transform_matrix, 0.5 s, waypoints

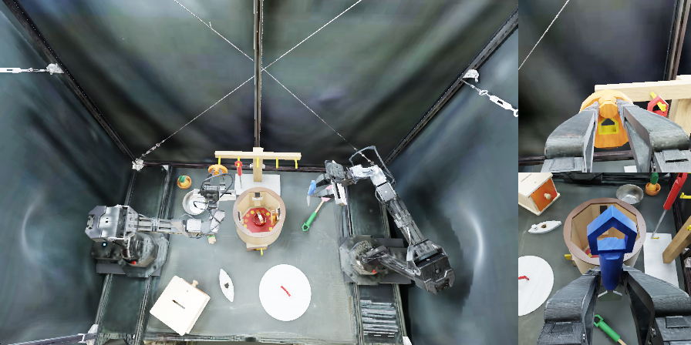R 171 -199 351, -11 83 -54, 99 12 -1, 17. L 253 146 316, 100 1 4, 1 -100 -2, 17. Camera -204 -17 1252, 44 0 -90, 3 -100 1
right matrix: -0.057 0.992 -0.111 0.171 0.540 0.124 0.832 -0.199 0.840 -0.012 -0.543 0.351; gripper: 0.017
left matrix: -0.043 0.009 0.999 0.253 -0.021 -1.000 0.008 0.146 0.999 -0.021 0.043 0.316; gripper: 0.017

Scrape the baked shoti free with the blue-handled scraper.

right matrix: -0.040 0.992 -0.121 0.173 0.533 0.123 0.837 -0.196 0.845 -0.031 -0.533 0.351; gripper: 0.000
left matrix: -0.026 0.006 1.000 0.271 0.004 -1.000 0.006 0.146 1.000 0.004 0.026 0.319; gripper: 0.000
